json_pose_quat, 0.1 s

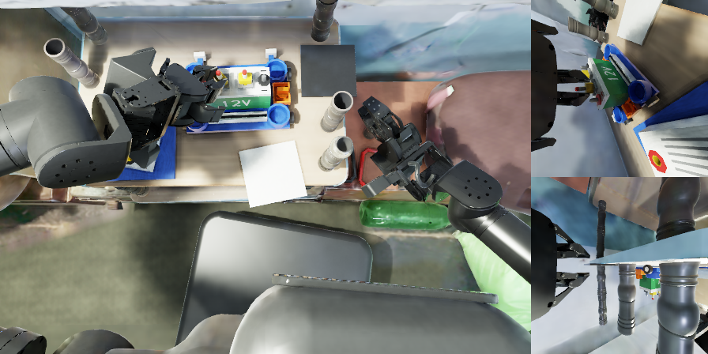R 450 -160 6, 76 65 0, 0 0 100, 28. L 441 162 132, 60 -42 -67, 62 78 7, 22. Camera 168 55 730, 16 1 -99, 5 -100 0
{"right": {"position": [0.450, -0.160, 0.006], "rotation": [0.297, 0.296, 0.642, 0.642], "gripper": 0.028}, "left": {"position": [0.441, 0.162, 0.132], "rotation": [0.390, 0.315, 0.859, -0.104], "gripper": 0.022}}

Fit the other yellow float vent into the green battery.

{"right": {"rotation": [0.298, 0.295, 0.642, 0.642]}, "left": {"position": [0.439, 0.159, 0.130], "rotation": [0.394, 0.249, 0.881, -0.077], "gripper": 0.014}}
